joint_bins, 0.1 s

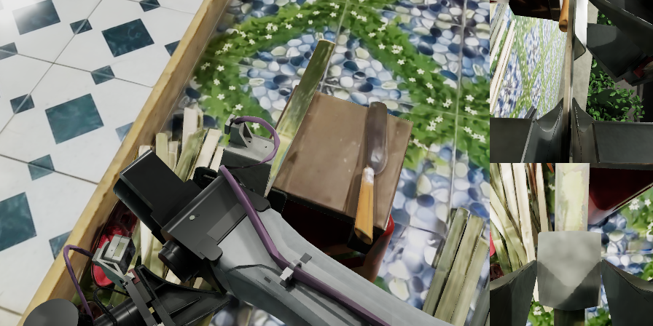R joints 40 101 83 -56 37 64, 334 -1 48, 56 -31 -77, -48 -88 0, 65. L joints 4 90 11 69 65 -83, 247 35 40, 48 -87 -8, 9 -4 99, 6. Camera 106 16 602, 52 -7 -85, -13 -99 0

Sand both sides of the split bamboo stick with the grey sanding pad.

130 128 129 125 128 131 150 128 128 128 128 128 128 0
